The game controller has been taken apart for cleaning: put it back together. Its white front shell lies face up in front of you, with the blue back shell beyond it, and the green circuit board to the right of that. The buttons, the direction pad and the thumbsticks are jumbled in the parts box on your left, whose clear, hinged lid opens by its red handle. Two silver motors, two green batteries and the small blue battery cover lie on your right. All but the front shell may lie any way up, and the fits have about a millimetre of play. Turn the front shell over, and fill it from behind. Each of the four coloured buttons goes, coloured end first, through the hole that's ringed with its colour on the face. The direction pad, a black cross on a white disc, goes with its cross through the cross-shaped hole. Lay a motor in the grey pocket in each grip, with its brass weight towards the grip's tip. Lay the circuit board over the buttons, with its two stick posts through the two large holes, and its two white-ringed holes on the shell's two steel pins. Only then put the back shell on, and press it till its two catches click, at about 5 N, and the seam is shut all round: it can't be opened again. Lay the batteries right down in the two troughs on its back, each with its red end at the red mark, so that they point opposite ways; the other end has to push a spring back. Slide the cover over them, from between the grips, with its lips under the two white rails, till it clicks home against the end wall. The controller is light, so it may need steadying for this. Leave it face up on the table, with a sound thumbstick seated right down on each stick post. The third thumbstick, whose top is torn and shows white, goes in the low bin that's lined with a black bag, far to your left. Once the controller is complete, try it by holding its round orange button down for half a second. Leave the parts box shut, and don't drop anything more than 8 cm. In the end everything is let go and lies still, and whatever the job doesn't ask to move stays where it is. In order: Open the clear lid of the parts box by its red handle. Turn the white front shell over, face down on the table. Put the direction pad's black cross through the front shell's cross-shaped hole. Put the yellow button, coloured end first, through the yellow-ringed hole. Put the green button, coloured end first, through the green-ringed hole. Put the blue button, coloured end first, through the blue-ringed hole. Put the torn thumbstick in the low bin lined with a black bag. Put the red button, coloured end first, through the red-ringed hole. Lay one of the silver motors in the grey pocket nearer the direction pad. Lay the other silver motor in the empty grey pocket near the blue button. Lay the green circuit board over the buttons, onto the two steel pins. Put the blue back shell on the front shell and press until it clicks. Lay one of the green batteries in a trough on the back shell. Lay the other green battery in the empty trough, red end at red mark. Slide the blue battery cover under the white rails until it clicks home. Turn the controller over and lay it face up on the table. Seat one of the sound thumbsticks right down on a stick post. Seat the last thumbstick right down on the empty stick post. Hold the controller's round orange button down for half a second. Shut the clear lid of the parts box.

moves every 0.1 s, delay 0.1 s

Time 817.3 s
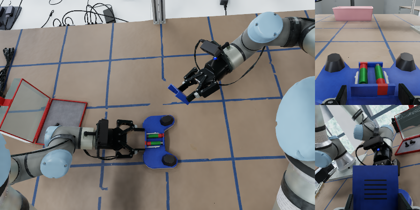C565 R506662331420523445460549577061 L475694304595530503503500400073

L501499500500500500460
L501499500500500500460
L501499500500500500460
hold
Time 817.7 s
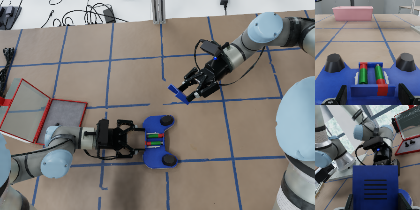C565 R506662331420523445460549577061 L475694304595530503503500400068

L500500500500500500460
L500500500500500500460
R500499500504499493490 L500500500500500500460
R500498500508498487490
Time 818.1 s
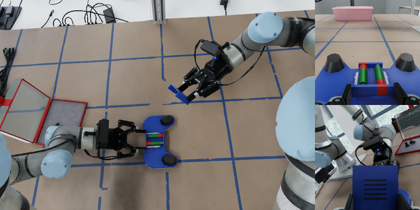C565 R506662331420523445461549577061 L475694304595530503503500400062

R501498500513497481490
R501497500516496477490
R501497500517496475490
R501497500518496474490
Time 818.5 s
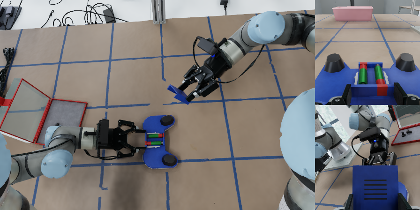C565 R507662331426538445465547581061 L475694304595530503503500400062

R501496501518497474490
R502496501518497474490
R502496501518497474490
R502496501519496474490
